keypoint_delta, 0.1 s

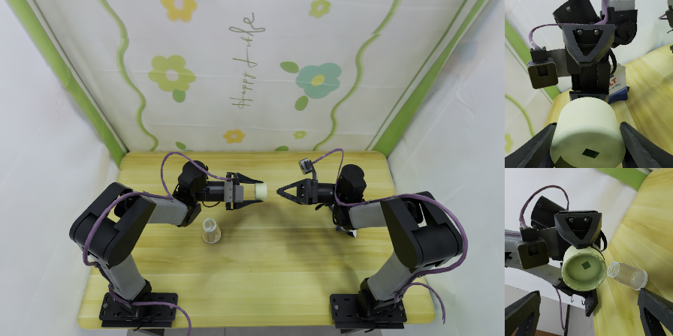R 100 715 401, -100 2 5, 4 89 45, 73. L 32 713 399, 100 5 3, 0 45 -89, 46. Camera 908, 2 83 56, 100 -2 0

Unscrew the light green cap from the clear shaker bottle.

R501491500501494486497499496 L501501500500484511501498477
